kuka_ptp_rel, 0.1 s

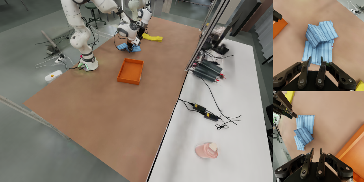R joints 21 2 20 -143 37 136 -38, 285 -166 119, -29 30 -91, 72 -56 -41, 29. L joints -28 11 -26 -138 -27 148 100, 265 82 100, -23 -26 -94, -77 64 1, 40. Camera 873 -1142 877, -24 53 -81, 88 48 5

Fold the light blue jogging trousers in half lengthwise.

R: PTP_REL {A1 0.12, A2 2.08, A3 1.20, A4 1.81, A5 0.50, A6 0.38, A7 -5.54}
R: GRIP(29.6)
L: GRIP(40.0)
